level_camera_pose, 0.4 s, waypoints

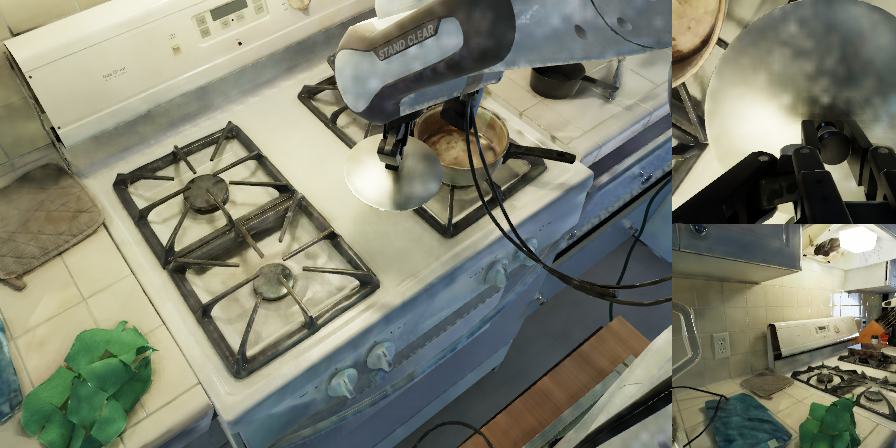R 85 640 584, 0 100 3, -32 3 -95, 22. Camera 784, 0 81 58, 100 1 0
R521660396500600503468503405022

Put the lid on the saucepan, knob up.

R521659396500600501469501405000
